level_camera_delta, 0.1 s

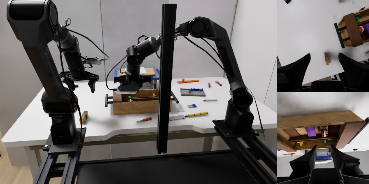R -30 379 885, -6 87 50, -100 -3 -7, 40. L -239 346 821, 5 94 33, 98 2 -21, 85. Camera 475, 0 40 92, 100 0 0

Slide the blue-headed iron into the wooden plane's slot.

R542497504493520503501 L500508493496519505503
